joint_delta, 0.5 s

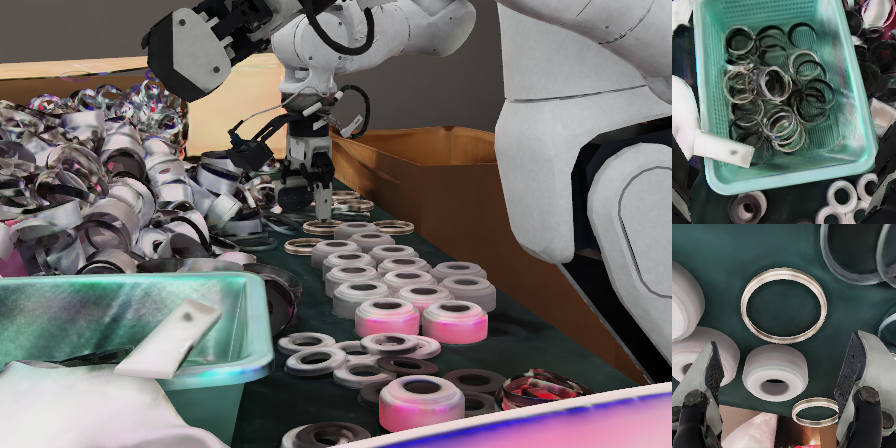R joints -77 -47 51 -110 -55 22 85, 270 -220 54, 2 1 -100, 36 -93 0, 81. L joints 87 -76 -113 -116 58 -24 -64, 461 357 282, 80 -20 -57, -23 -97 2, 120. Camera 472 1114 317, -18 -96 -20, -98 18 0

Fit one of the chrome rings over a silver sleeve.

R524498472527515511493499
